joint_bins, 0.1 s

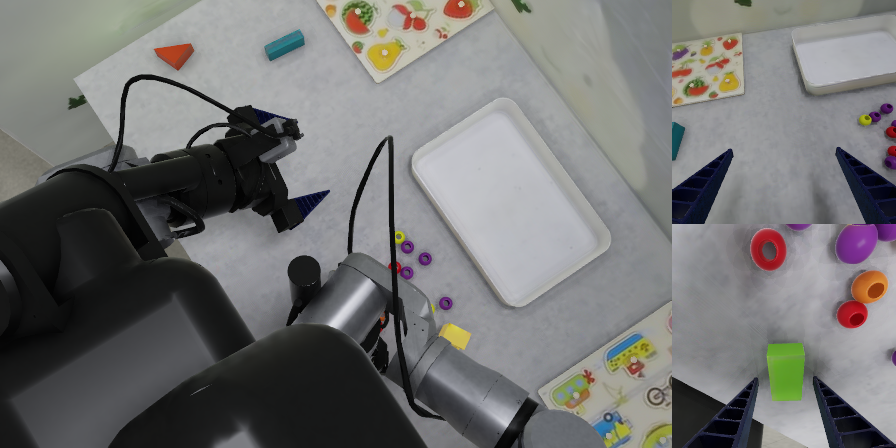R joints -73 -11 93 -98 -68 84 -33, 134 3 15, -11 -13 -99, 78 -62 0, 55. L joints 46 26 -5 -139 17 29 91, 256 263 104, 80 -11 -59, -17 -99 -4, 103. Camera 133 14 1114, 10 15 -98, 83 -56 0

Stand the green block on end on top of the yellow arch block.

128 128 128 128 128 128 128 128 128 128 128 128 128 128 128 255
